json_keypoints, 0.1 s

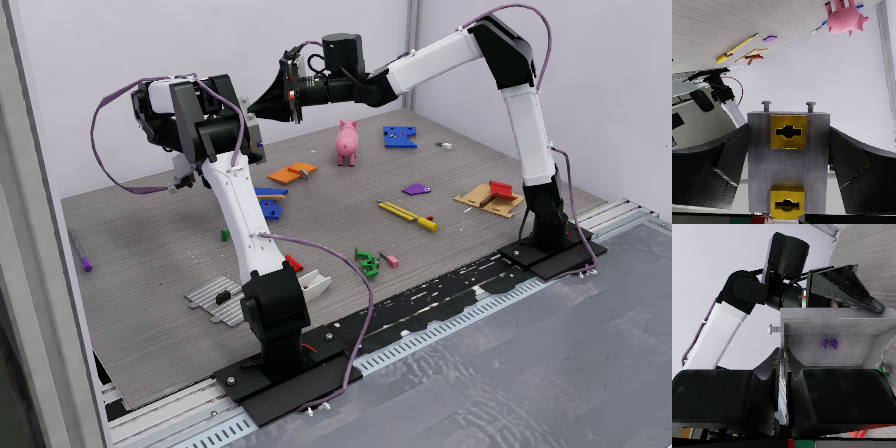R 403 113 257, 54 83 -9, 29 -29 -91, 4. L 437 108 171, -3 -86 -50, 90 -24 37, 84. Camera -726 720 745, 71 -50 -50, -58 -82 0
{"right": {"points": [338.1, 12.5, 268.6, 399.7, 116.2, 268.2, 406.7, 109.2, 246.4]}, "left": {"points": [440.0, 212.1, 231.6, 483.5, 95.8, 190.5, 390.1, 120.8, 152.4]}}

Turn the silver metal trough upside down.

{"right": {"points": [337.9, 12.6, 268.6, 400.0, 115.8, 266.4, 405.8, 109.9, 248.2]}, "left": {"points": [440.0, 212.1, 231.8, 485.9, 95.2, 191.7, 387.6, 121.5, 151.6]}}
